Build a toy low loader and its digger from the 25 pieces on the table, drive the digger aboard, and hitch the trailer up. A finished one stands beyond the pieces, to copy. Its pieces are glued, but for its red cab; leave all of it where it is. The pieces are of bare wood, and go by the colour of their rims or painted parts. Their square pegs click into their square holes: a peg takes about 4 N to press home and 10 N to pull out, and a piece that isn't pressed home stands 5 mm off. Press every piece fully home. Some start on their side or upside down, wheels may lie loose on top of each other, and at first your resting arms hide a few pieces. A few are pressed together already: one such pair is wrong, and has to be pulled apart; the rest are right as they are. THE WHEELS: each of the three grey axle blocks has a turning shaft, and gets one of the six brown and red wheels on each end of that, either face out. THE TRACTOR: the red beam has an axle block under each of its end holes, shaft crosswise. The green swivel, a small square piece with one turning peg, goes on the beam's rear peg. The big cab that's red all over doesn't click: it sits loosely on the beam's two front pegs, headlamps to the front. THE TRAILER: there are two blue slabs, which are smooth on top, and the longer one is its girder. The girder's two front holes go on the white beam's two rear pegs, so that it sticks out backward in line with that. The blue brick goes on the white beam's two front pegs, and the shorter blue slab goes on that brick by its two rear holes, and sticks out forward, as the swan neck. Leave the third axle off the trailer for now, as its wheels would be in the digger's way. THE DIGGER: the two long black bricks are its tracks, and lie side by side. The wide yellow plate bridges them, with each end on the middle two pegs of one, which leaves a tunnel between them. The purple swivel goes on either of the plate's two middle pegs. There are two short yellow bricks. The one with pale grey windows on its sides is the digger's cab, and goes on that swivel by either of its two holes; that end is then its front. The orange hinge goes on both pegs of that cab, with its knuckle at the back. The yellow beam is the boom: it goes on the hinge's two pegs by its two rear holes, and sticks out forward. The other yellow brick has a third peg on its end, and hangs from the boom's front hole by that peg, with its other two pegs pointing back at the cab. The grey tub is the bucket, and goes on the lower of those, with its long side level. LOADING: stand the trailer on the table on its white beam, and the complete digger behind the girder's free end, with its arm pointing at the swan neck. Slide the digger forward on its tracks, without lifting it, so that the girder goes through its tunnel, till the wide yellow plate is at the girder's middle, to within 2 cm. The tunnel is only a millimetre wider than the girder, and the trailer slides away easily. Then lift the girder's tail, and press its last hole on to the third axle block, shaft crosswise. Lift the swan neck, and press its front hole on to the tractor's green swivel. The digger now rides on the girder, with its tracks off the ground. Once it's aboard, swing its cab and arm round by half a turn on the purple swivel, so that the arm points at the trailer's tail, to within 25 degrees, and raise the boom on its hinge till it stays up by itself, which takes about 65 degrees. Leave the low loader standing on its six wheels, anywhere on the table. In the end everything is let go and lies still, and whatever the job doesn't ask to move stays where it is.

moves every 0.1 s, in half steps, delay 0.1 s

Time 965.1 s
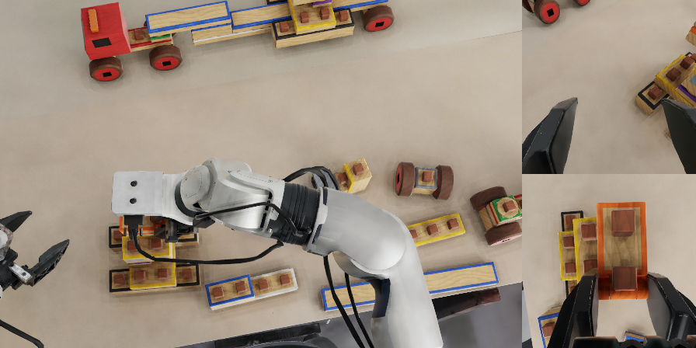C572 R468701302453588498497501600031e529660285 L432705302550551570581499442061e427658233

R487494488500492500490
R491492495
R492492501
R494492503
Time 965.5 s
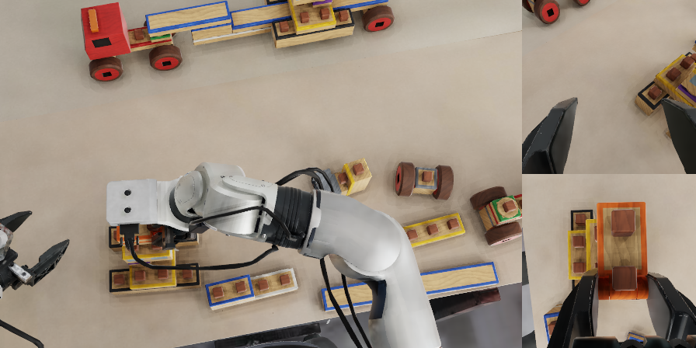C572 R467701300455589496493501600031e528659285 L432705302550551570581499442061e427658233

R494492503
R492492503
R491492505
R493492505
R494492503
R494492503
R494492503
R493490505
R494490503
R493492505
R485492506
R477492507
R475492509
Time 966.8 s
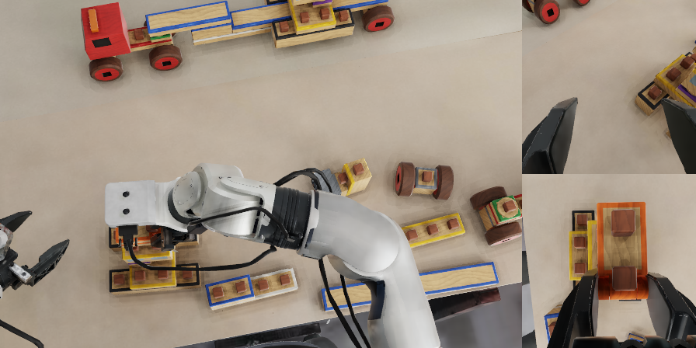C572 R465701300455589495492501600031e527659285 L432705302550551570581499442061e427658233

R477492511
R479492510
R479492510
R481492510
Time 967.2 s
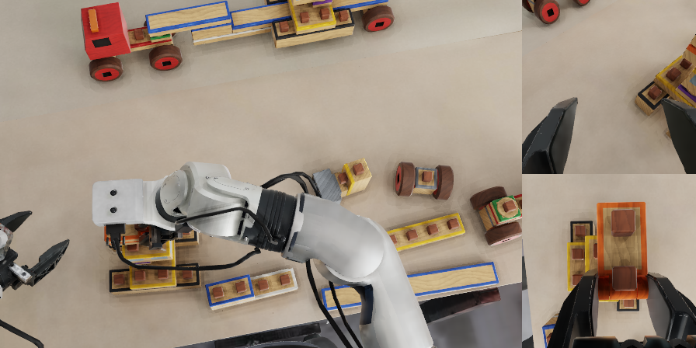C572 R462701300455589495492501600031e523659283 L432705302550551570581499442061e427658233

R487494509
R493494509
R495494506
R495494506
